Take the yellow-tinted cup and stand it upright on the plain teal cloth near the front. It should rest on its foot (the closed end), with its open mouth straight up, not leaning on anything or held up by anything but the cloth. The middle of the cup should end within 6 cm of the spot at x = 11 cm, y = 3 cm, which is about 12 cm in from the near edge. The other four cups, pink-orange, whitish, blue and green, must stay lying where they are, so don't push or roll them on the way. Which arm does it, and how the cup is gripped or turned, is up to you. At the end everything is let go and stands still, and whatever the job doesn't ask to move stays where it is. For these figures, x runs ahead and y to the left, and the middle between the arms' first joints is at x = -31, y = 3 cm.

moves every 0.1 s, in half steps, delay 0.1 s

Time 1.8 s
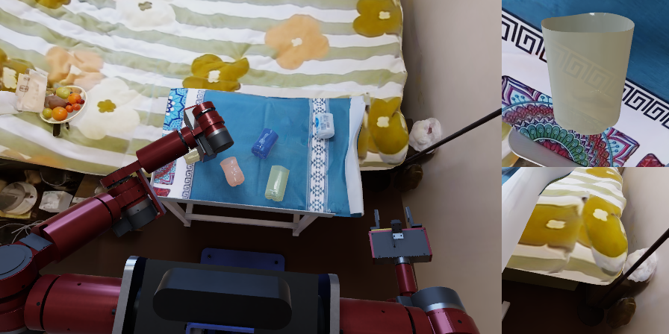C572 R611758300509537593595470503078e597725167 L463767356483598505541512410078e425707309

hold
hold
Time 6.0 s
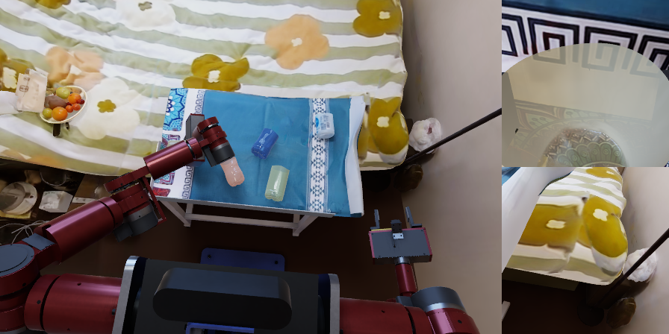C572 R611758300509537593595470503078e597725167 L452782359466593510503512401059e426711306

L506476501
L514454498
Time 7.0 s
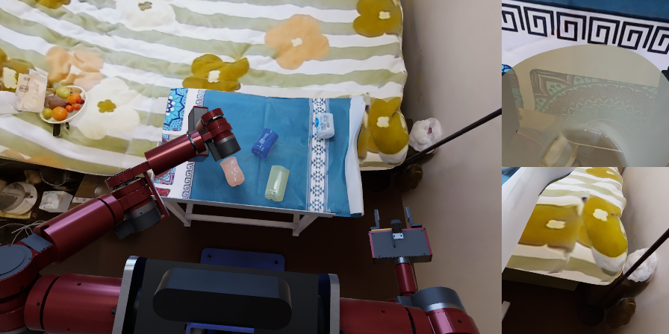C572 R611758300509537593595470503078e597725167 L456769358466594510503512401059e429705308

hold
L510492498499498497500
L521484499501498494500
L539470497506498483500
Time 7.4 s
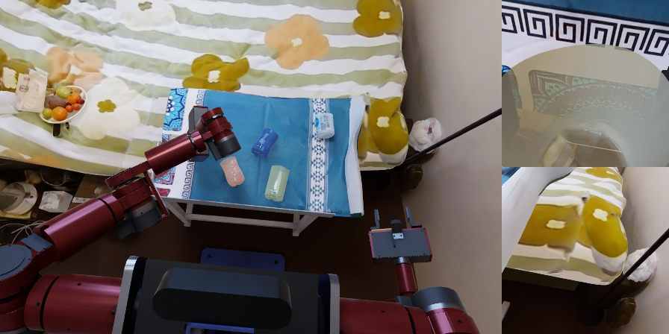C572 R611758300509537593595470503078e597725167 L457768358467594510504512401059e429705308

L554460493508498475500
L558462490507496466500
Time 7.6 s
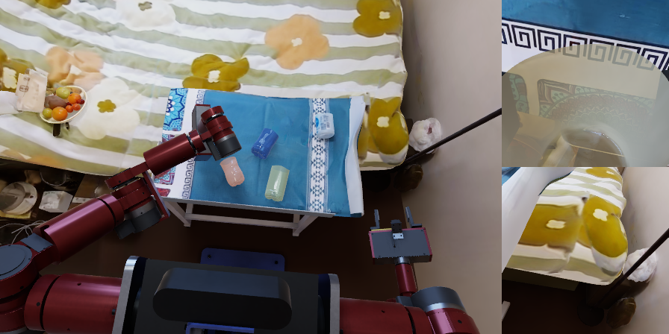C572 R611758300509537593595470503078e597725167 L463764357475596512506514401059e429706307

L563460488508496460500
L561468485509496458500
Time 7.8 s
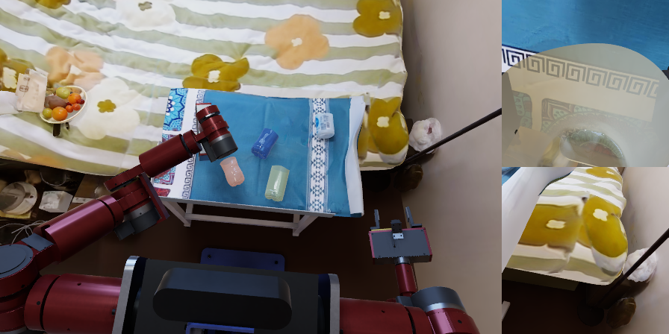C572 R611758300509537593595470503078e597725167 L470759356489598515510516402059e427709307

L557472483510494456500
L553476481508494455500
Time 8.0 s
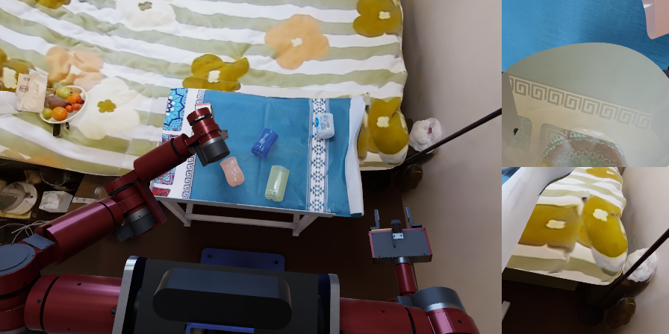C572 R611758300509537593595470503078e597725167 L477755355505598519515518403059e425714305

L553480481506496454500
L552486480505496453500
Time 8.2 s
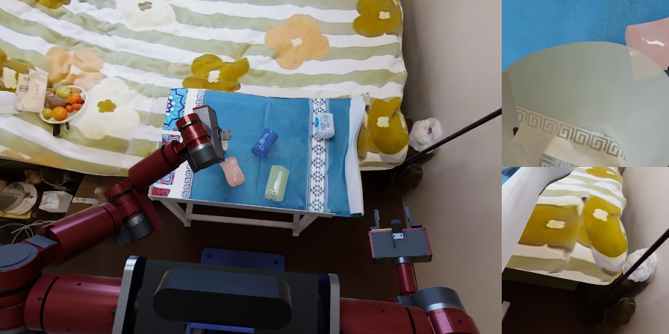C572 R611758300509537593595470503078e597725167 L483752353522595523520518404059e423720302

L550488479505496452500
L548494479505496452500e470562452
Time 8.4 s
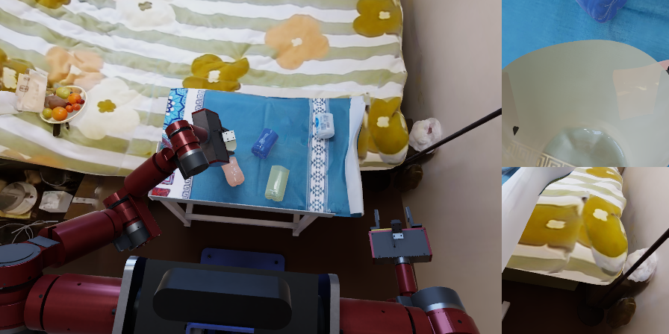C572 R611758300509537593595470503078e597725167 L489750351539588526524517404059e420727297

L544500477503496453500e470560446
L542506478503498457500
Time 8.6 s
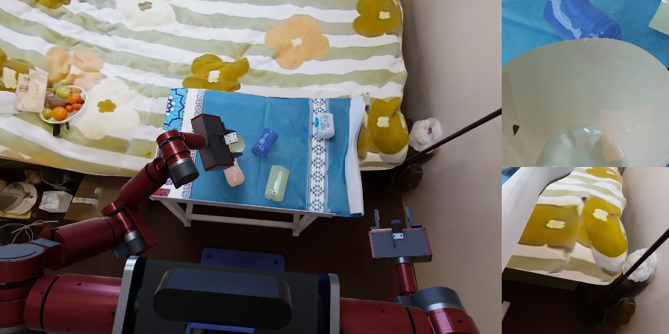C572 R611758300509537593595470503078e597725167 L495748349555578528529514405059e417733292

L543510476503498457500
L541520475500498458500
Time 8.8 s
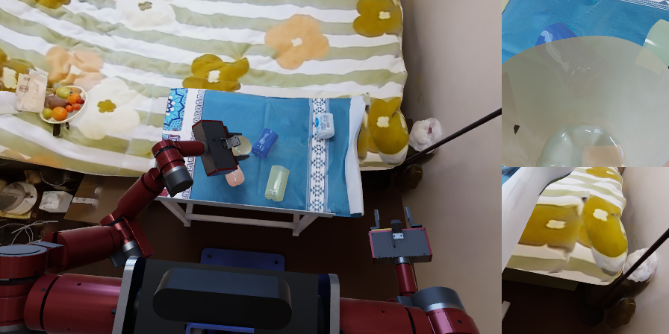C572 R611758300509537593595470503078e597725167 L500748347568567530532510406059e415739285

L539528474499500460500
L536542475501500465500
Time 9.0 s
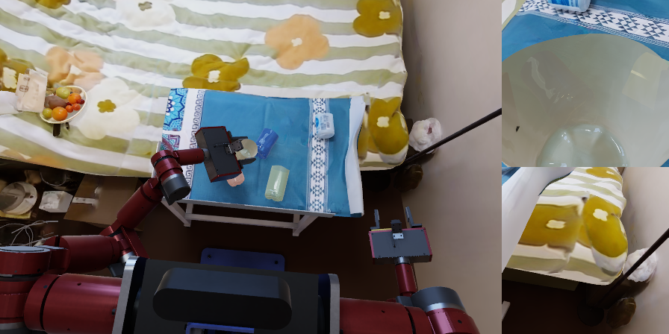C572 R611758300509537593595470503078e597725167 L505750345578554531534506406059e413744277

L534558476500500471500
L526574479498502486500
